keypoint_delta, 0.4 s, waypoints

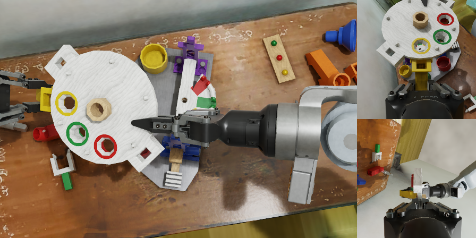R -68 591 134, -97 21 11, -24 -90 -37, 8. L -219 667 198, 66 71 23, -11 40 -91, 25. Camera 864, -2 97 23, 100 2 0

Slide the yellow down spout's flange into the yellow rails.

R500500500498493497502507503 L512498498503490522498510477
